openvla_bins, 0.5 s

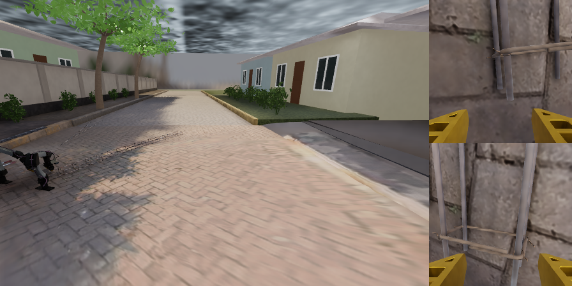R -1972 314 2438, -22 80 55, 87 42 -27, 52. L -2157 332 2437, 43 82 39, 80 -15 -58, 47. Camera 1122, 0 -96 -28

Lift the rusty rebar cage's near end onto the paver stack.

132 130 127 125 134 134 127 132 131 125 125 120 124 128
